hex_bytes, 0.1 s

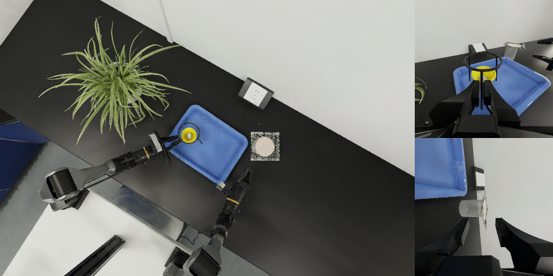R 170 1015 -29, 42 13 90, 6 -99 12, 43. L -134 1028 112, 86 27 43, 45 -1 -89, 5. Camera 1126, 0 99 12, 100 0 0

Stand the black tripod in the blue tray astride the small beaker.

8008008008008008008E57EB7FC802800800800FEB
